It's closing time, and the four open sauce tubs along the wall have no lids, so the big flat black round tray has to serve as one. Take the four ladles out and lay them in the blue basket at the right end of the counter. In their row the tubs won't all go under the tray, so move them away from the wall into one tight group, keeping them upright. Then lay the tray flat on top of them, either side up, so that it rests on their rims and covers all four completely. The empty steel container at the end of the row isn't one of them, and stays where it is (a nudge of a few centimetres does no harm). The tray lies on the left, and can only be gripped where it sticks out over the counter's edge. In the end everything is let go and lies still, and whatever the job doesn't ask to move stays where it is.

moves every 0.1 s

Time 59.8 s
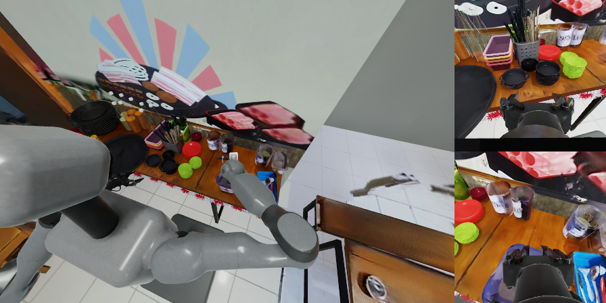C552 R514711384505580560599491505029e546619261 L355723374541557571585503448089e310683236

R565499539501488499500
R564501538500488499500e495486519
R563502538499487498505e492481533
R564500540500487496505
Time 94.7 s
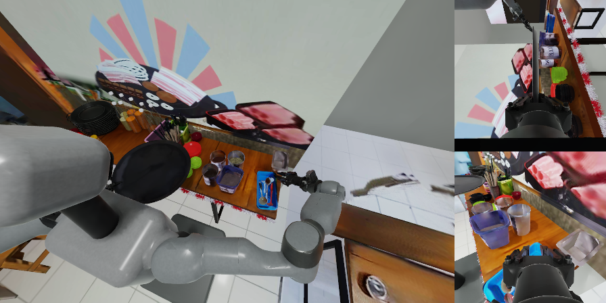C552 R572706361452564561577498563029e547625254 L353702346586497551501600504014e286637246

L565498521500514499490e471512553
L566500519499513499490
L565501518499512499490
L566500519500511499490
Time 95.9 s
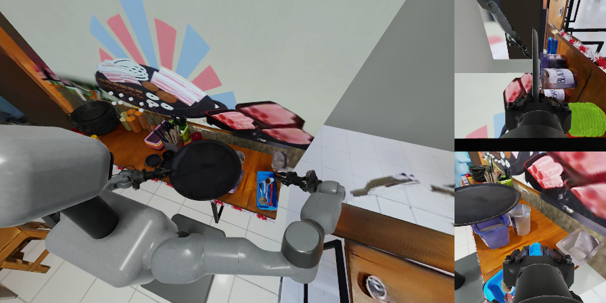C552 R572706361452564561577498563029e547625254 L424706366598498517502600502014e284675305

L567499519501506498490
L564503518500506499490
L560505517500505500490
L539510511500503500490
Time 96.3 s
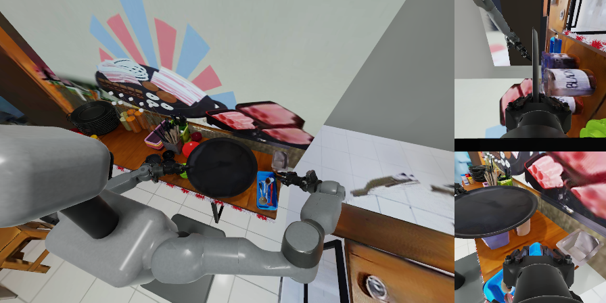C552 R572706361452564561577498563029e547625254 L448707373599497510503600503014e302699313

L520513505
L507519501
L504517499
L502512498
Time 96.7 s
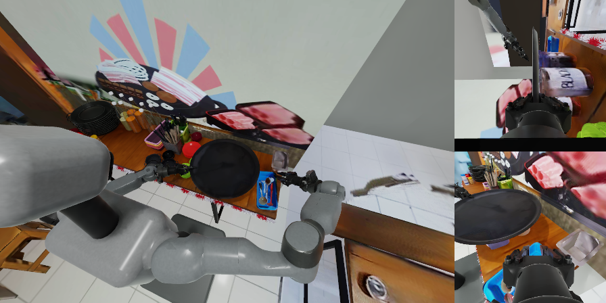C552 R572706361452564561577498563029e547625254 L451713374600497509503600503014e307702314

L502509498
L502505498e499498505
L502502497e499497505
L502501498
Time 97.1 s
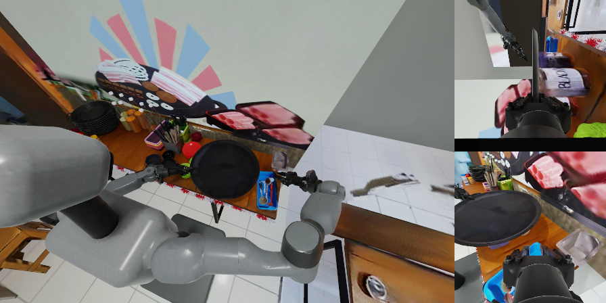C552 R572706361452564561577498563029e547625254 L451714374600497509503600503014e307702315

L502501498
L502501498
L502501498
L501501498
L501500499
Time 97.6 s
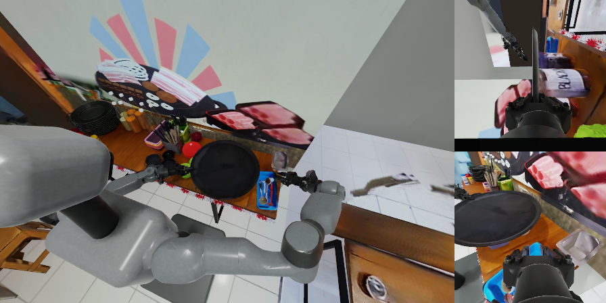C552 R572706361452564561577498563029e547625254 L451714374600497509503600503014e307702315

hold
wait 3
L500500500500500500528
L500500500500500500528
L499503500500500501523
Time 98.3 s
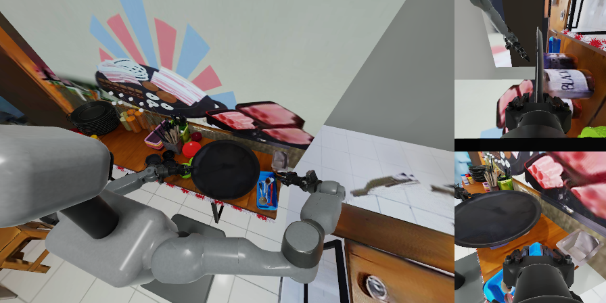C552 R572706361452564561577498563029e547625254 L452712374599495509505600503037e307702315

L498507500500500501507
L499506500
L499505500
L500503499
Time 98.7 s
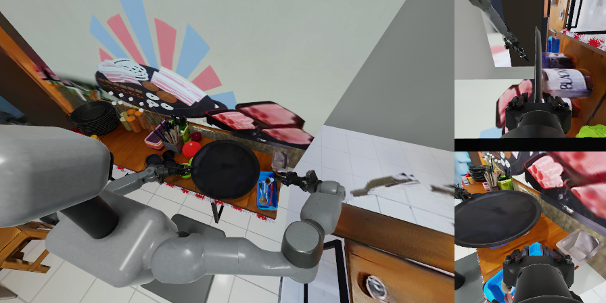C552 R572706361452564561577498563029e547625254 L452713374599496509504600503040e307702315

L494502499
L489502498
L477500498
L469498496
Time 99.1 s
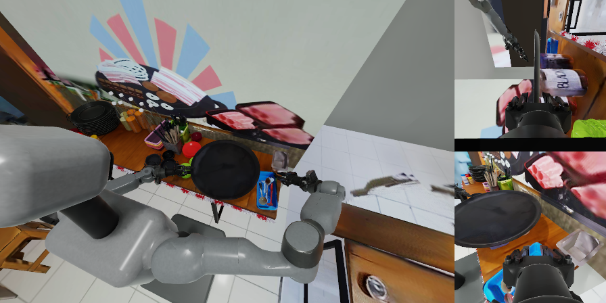C552 R572706361452564561577498563029e547625254 L445714373600496509504600503040e302698314

L462498496
L460497494e469465496
L461482495e466456499
L463469495
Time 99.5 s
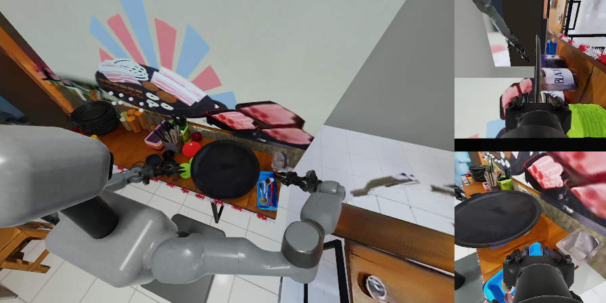C552 R572706361452564561577498563029e547625254 L429710372599496509503600502040e290684312

L475469495
L485480496
L494490497
L498496499
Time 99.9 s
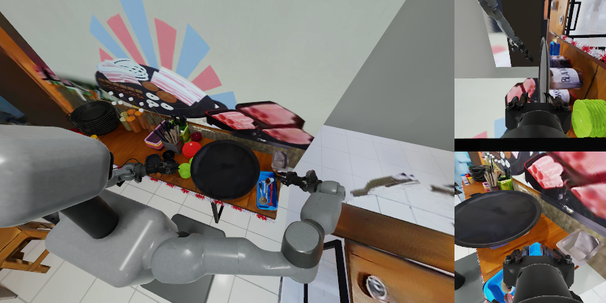C552 R572706361452564561577498563029e547625254 L423703370600496509503600503040e283673312

hold
hold
hold
hold
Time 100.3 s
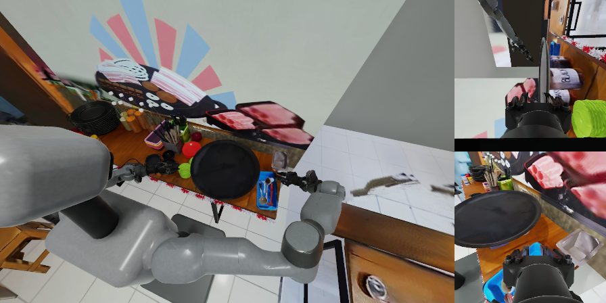C552 R572706361452564561577498563029e547625254 L423703370600496509504600502040e283673312

hold
hold
hold
hold
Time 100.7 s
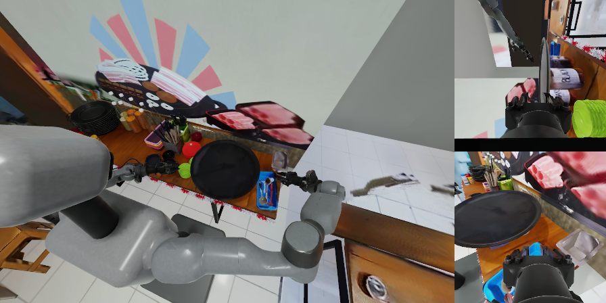C552 R572706361452564561577498563029e547625254 L423703370600496509504600503040e283673312

hold
hold
hold
hold
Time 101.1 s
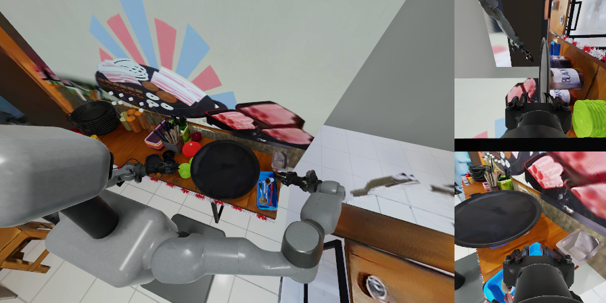C552 R572706361452564561577498563029e547625254 L423703370600496509504600503040e283673312

done
